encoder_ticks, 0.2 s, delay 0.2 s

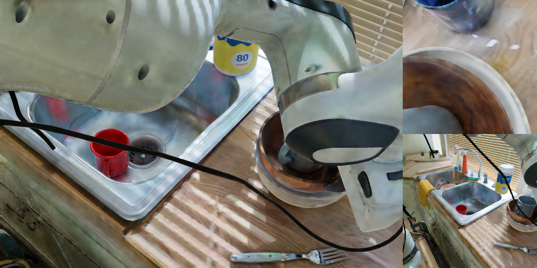R joints -20 6 -17 -116 19 124 40, 500 -303 303, 18 20 -96, -63 -73 -27, 12. Camera 62 -380 900, 51 39 -77, 61 -79 0
1819,2114,1859,733,2267,3457,2505,12

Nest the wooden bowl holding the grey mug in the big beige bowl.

1823,2129,1859,737,2253,3475,2499,25
